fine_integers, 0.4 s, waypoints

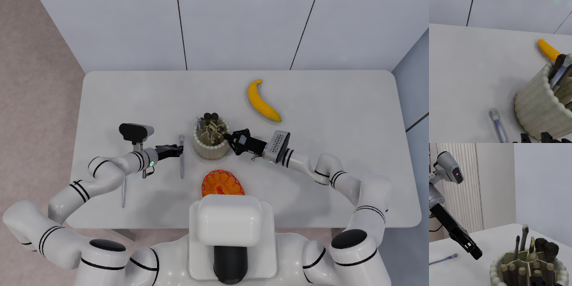R 412 -24 126, 46 85 -25, 88 -48 -1, 0. L 388 138 101, 45 -49 -75, -32 -87 38, 20. Camera -35 30 1269, 35 -1 -94, -3 -100 0
41236,-2416,12637,-17980,-10628,-13808,0,38779,13781,10078,25536,-2831,7305,2032

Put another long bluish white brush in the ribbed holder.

41237,-2410,12636,-17979,-10629,-13809,0,37975,14016,7603,29034,-365,2574,2062
